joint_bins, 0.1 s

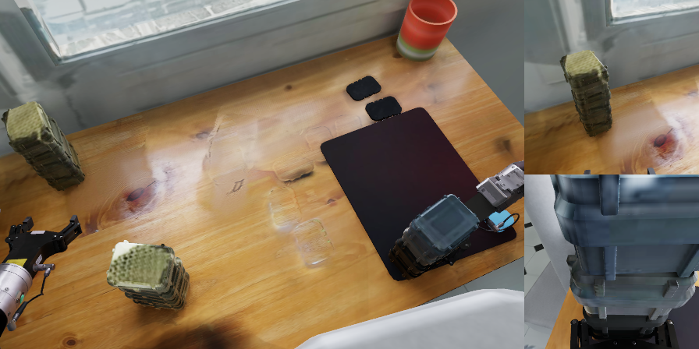R joints 77 70 -130 -71 63 -51 74, 254 -301 33, -22 86 -46, 97 25 0, 62. L joints 8 28 -18 -116 -14 54 -29, 469 336 124, 80 -21 -57, -26 -96 -1, 71. Camera 110 73 799, 44 -14 -88, -31 -95 0

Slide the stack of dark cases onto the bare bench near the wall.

128 128 128 128 129 129 127 78 128 128 128 128 128 128 128 255
